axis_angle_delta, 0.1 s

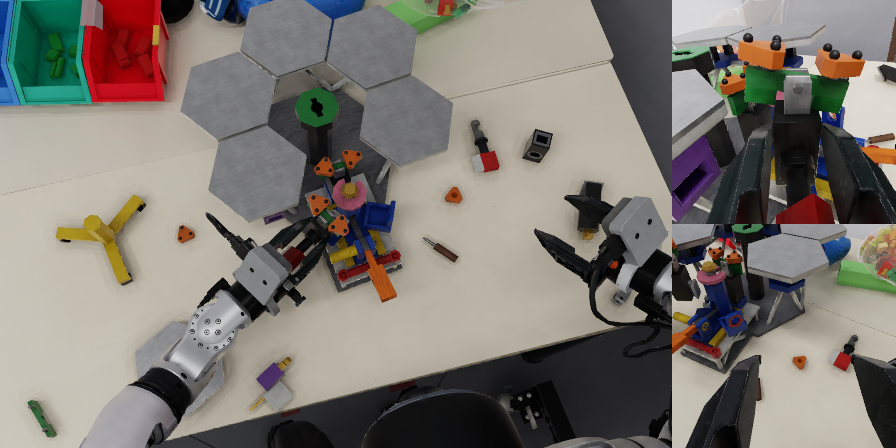R 264 -227 206, 78 51 -37, 55 -84 0, 52. L 330 41 136, 57 -82 -5, -82 -56 -10, 26. Camera 83 70 929, 30 -7 -95, -22 -98 0

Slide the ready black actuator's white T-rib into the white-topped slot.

right position: 0.0 0.0 0.0; gripper: 5.1
left position: 0.5 -0.8 0.5; rotation: -0.74 0.37 0.56 6.6; gripper: 0.0
